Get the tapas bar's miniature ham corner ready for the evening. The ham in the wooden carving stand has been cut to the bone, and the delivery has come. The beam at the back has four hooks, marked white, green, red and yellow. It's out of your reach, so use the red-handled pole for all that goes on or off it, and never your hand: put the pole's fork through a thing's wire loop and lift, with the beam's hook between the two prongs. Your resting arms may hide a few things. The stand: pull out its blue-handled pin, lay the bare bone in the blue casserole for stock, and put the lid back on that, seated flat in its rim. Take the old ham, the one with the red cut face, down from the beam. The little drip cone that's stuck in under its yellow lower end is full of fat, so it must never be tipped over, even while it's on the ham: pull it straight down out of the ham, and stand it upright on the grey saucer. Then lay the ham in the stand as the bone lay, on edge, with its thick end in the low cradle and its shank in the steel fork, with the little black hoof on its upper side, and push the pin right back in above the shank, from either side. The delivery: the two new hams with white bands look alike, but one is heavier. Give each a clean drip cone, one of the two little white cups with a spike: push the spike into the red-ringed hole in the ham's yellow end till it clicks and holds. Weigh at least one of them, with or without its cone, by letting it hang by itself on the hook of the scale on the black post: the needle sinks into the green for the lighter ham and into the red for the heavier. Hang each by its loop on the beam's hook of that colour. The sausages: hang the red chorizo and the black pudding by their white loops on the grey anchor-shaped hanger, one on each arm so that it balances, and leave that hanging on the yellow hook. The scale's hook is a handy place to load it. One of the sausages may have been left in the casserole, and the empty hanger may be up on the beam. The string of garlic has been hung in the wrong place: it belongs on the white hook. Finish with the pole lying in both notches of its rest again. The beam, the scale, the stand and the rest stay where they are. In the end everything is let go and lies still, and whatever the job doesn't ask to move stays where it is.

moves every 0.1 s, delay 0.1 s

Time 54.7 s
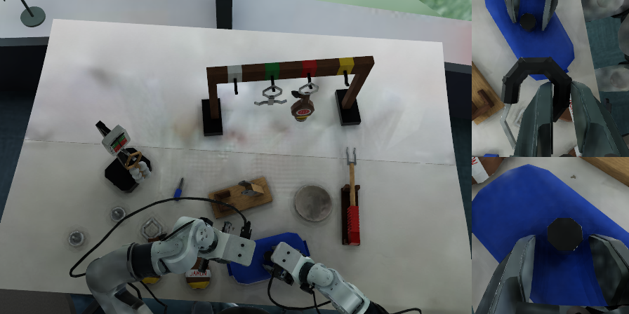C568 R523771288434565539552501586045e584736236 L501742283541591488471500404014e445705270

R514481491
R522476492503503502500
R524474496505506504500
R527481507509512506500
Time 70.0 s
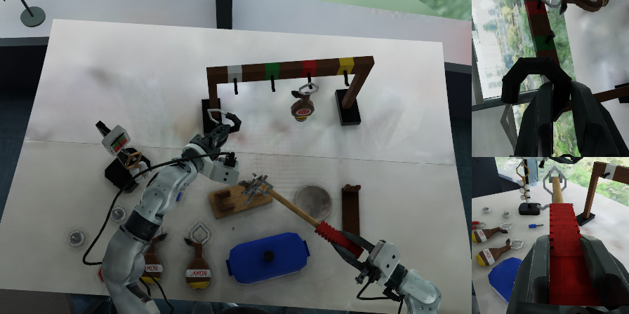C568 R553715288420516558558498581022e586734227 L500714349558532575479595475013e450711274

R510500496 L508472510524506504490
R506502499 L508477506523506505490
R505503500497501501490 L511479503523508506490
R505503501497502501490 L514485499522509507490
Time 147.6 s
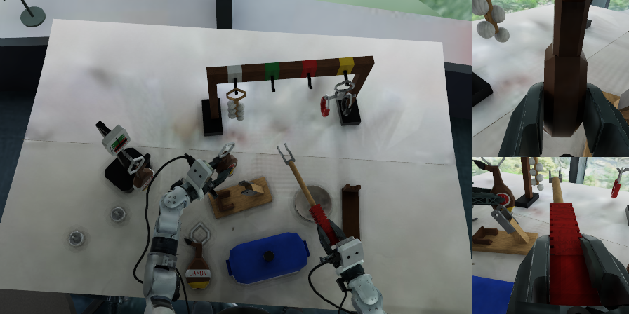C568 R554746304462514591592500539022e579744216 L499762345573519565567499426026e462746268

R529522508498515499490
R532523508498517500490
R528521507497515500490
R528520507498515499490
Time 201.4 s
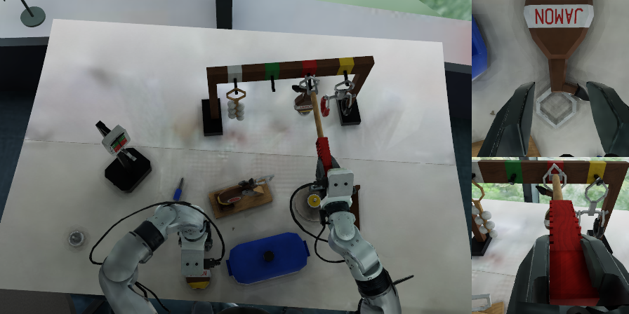C568 R552723336491518598600499509022e578733255 L480772291501598481400501502042e447718273

L501498503
L500499502
hold
hold
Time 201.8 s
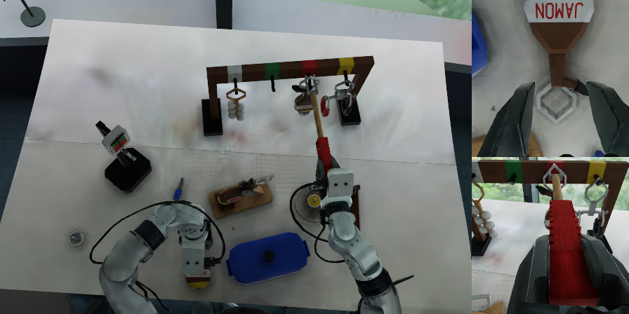C568 R552723336491518598600499509022e578733255 L481772292500598482400500501042e448717273

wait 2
L501508498
R500502500 L501517495
R500503499 L501521494
R501503499500500501490 L501520495
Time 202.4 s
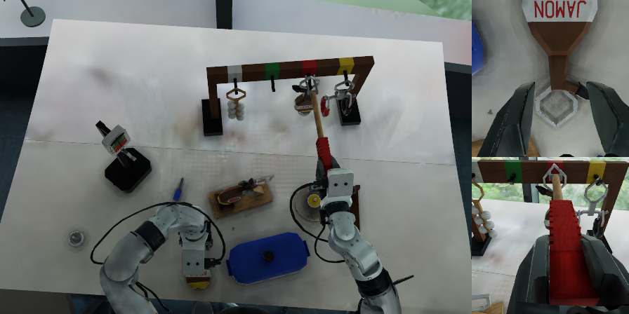C568 R552724336491518598600499509022e578733254 L480775292500599483400500501042e448719273

R500503499 L501518496e501503500
R500503499 L501518496e501502500
R500503500 L499518495500499501500
R499503500 L500517496
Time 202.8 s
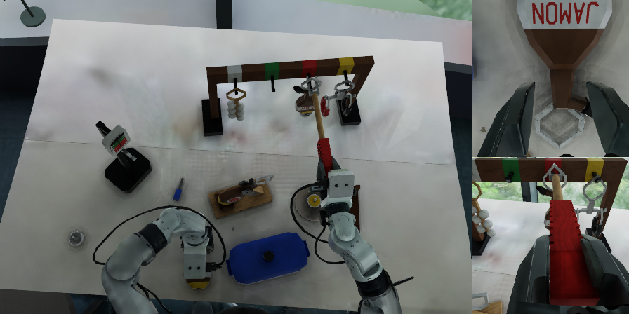C568 R553725335492518598600499508022e578734254 L481781291500599483400501501042e448720273

R499504500 L499511496
R498506500 L500505497
R498509499 L500502498500500500466
R498510499 L500502497500500500466
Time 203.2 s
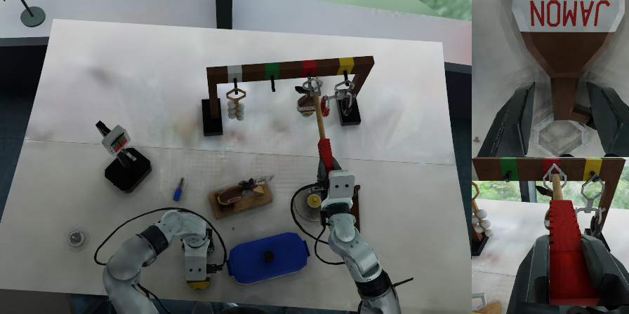C568 R553725336493517598600500508022e578734253 L481784291500599484400500501035e448722273

R498509499 L499502497499500500480
R498507500 L499502497499500500490
R498507500 L499502498499500500490
R498507500 L499502498499500500490
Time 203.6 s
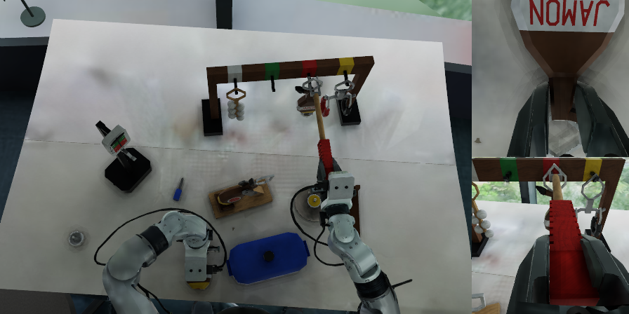C568 R553726336493516598600500508022e578735253 L481784290500599484400500501019e448722273

R498507499 L499502498
R498507499 L499501498
R498506499 L499493498
R498506499 L499487498
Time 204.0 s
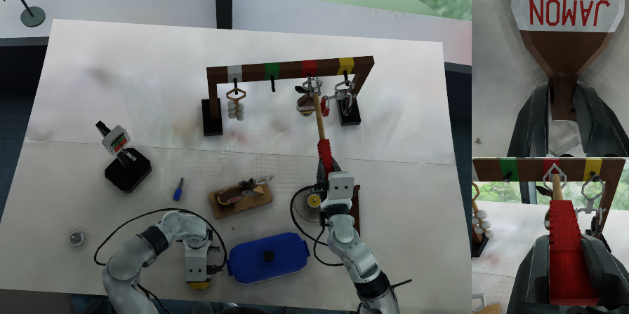C568 R553726336493515599600500508022e578735253 L481784290500599484400500501019e448721273

R498506499 L501483499
R498505500 L503484501
R498505500 L503486502
R499505500 L502487502
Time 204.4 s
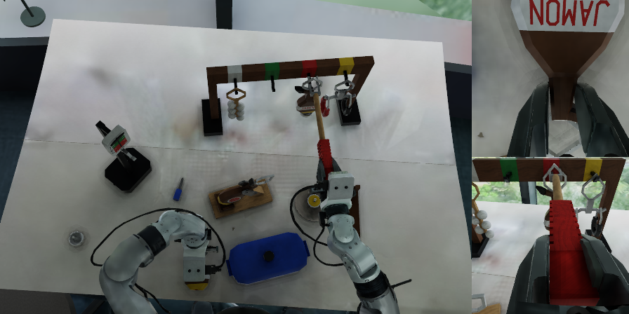C568 R553726336493515599600500508022e578735253 L480780289500598482400500501019e447720272

R499504500 L503487503
R499504500 L502487503
R499504500 L503487503
R499503500 L502488503e500487500
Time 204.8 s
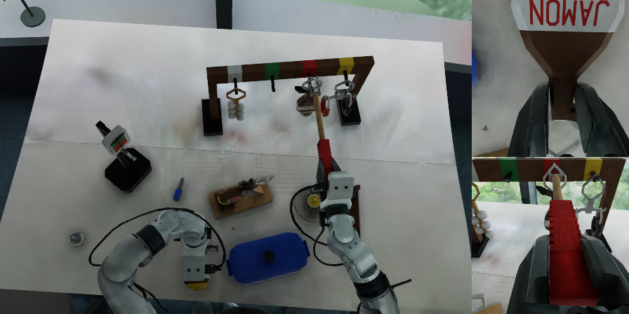C568 R553726336493515599600500508022e578735253 L480777289499598482400499501019e447718272

R499503500 L503491502e501488501
R499503500 L501495501
R499503500 L501498500
R500503500 L502496502
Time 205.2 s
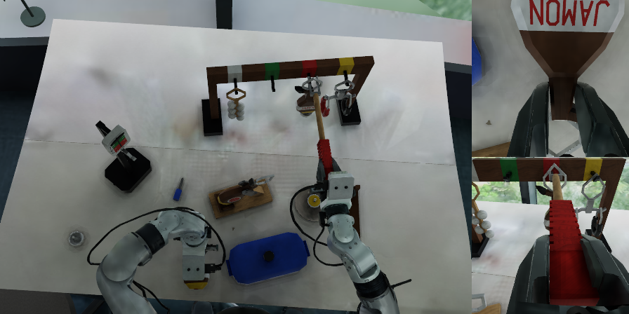C568 R553726336493515599600500508022e578735253 L480776289499598483400499501019e447715272

R500503500 L502496502
R499503500 L502496502
R499503500 L501497502
R500503500 L501498501
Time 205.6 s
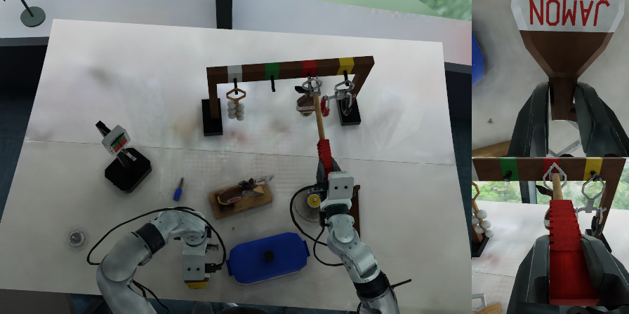C568 R553726336493516599600500508022e578735253 L481775290500599483400500501019e447715272

R499503500
R499503500
R499502500
R500502500
R499499500 L499498512505504499490
R498495500500500500490 L498495524509508499490
R498493499 L496493537515512499490
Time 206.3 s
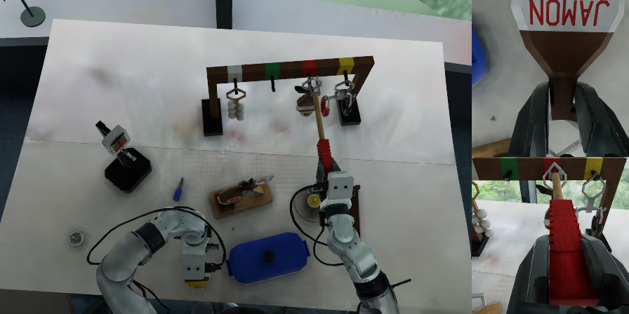C568 R553726336493516598600500508022e578735253 L481774291500599486400501504019e447715273

R498490499501501501490 L497491542517513498490
R498490499 L495490543519513497490
R499487500504502501490 L495488544519513497490
R501482501507502501490 L494487543520511496490
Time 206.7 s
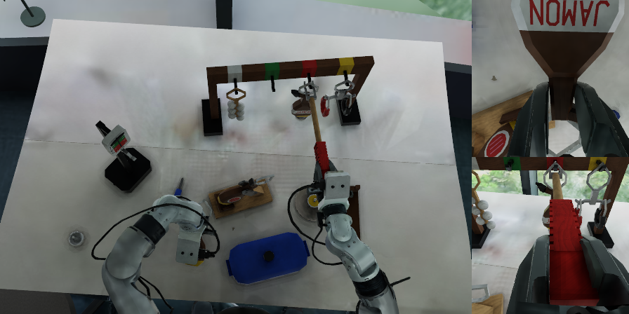C568 R552728335492521597600499508022e577735254 L481771305504600505402503519019e450714274

R501485501506501501490 L493487542520510496490
R502485501506501501490 L491486541521507495490
R502484501506502501490 L488486540521505495490
R502484501506502502490 L486484537522501494490
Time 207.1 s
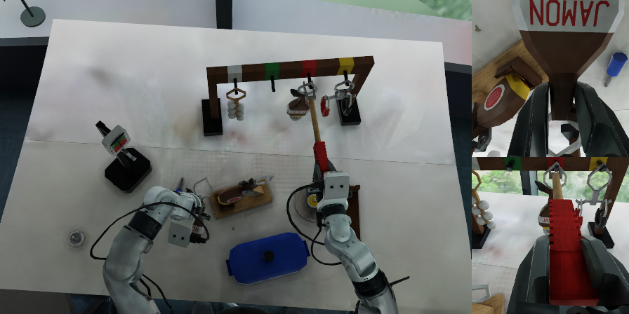C568 R551728335492521597600499508022e577735254 L479767319514595527405505532019e449714274

R502484501506502502490 L487483534523499494490
R502484501506501502490 L488482528522495495490
R502484501506501501490 L490480525522493495490
R502485501506501501490 L489478519521490495490
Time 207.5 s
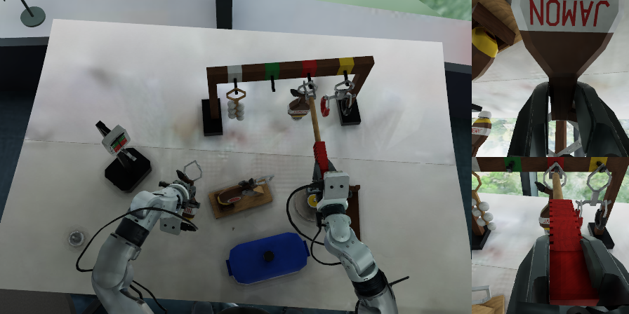C568 R551728335492520598600500508022e577735254 L475762330520585549405505529019e444715270

R503489501504501500490 L488478516521488496490
R503492501503501500490 L489477512520487497490
R502496501 L490477509519486498490
R501498501 L489477506518485499490
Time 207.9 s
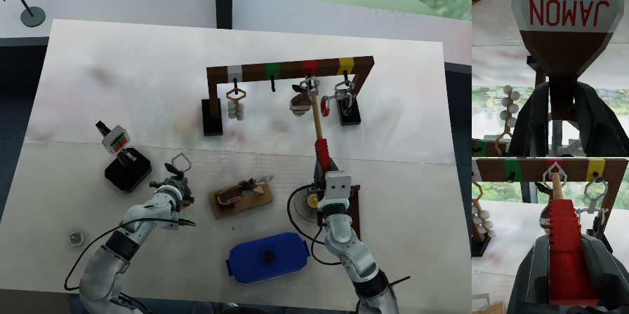C568 R552725335493516598600500507022e577735254 L469757334513571569401503516019e438717265

L488477504518484499490
L487477502518483500490e494512490
L486477500518482501490e496513492
L485475500518482503490
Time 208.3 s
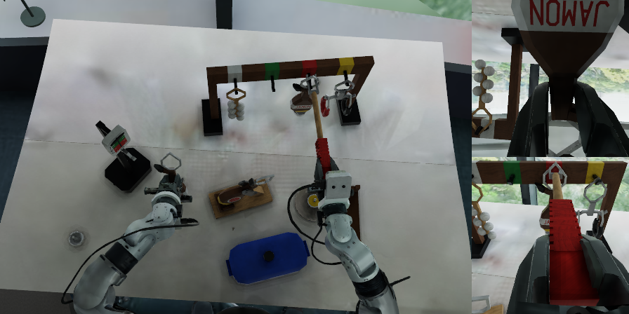C568 R552725335493515599600500507022e577735254 L464753334498558581400503496019e435720261

L486474499518483503490
L486478497517483504490
L487480496516483504490
L492484498512489503490
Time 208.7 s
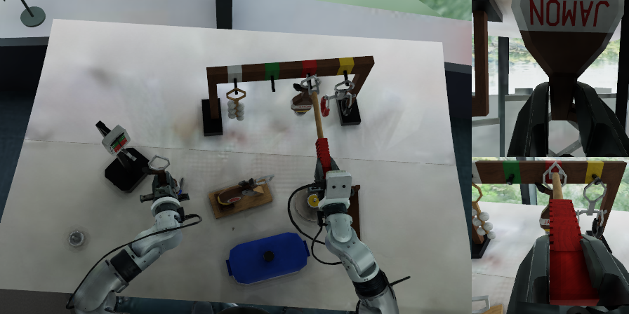C568 R552725336493516599600500507022e577735254 L459746333477542588403501475019e435723260

L492487497510490503490
L491489496509490504490
L492490496509490504490
L494491497507493503490
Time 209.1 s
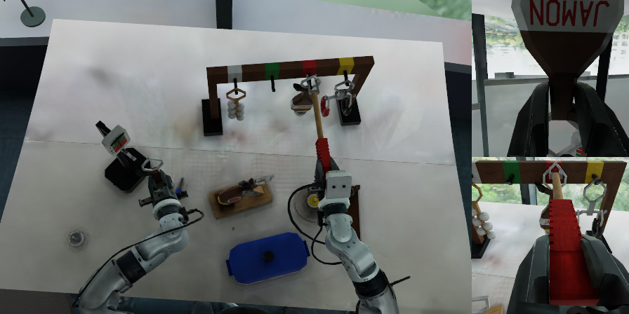C568 R552725336493516599600500507022e577735254 L456742332464532588408502462019e436726261

L495493497507494503490
L494493496507493503490
L495493496507493503490
L494492497507493503490
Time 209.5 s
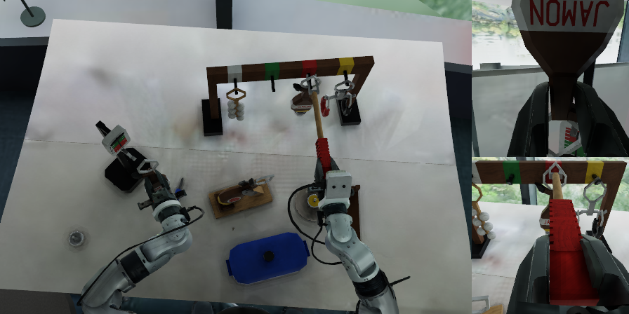C568 R552725336493516599600500507022e577735254 L453740331456525586411502454019e437727261

L496495498505496503490
L497497499503498502490
L499498500
hold
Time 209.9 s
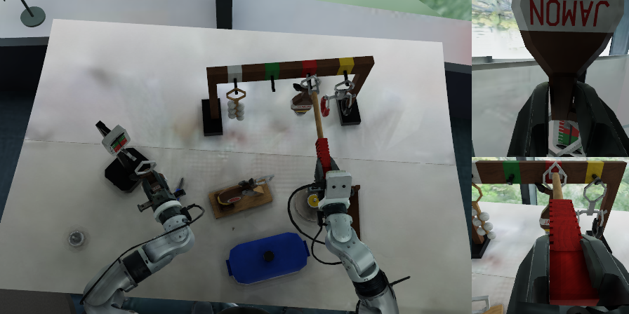C568 R552725336493516599600500507022e577735254 L452739331452521585413502450019e438728262

hold
hold
hold
hold
